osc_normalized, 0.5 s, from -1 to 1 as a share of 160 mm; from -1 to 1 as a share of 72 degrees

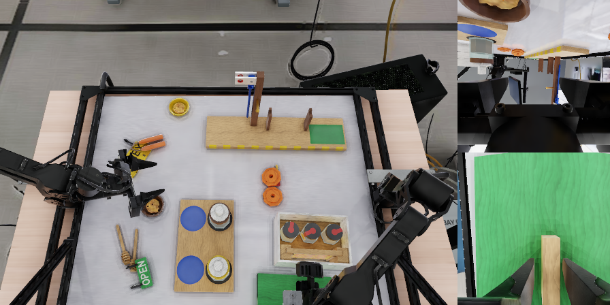R -284 -173 55, 2 26 -97, 100 -5 0, 21. L 30 199 103, 31 -90 -31, 94 34 -6, 80. Camera -314 8 1000, 43 -1 -90, 0 -100 1

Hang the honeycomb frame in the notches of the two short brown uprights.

[0.166, -0.081, 0.375, 0.000, 0.000, 0.000, 0.43, 0.000, 0.000, 0.000, 0.000, 0.000, 0.000, -1.00]
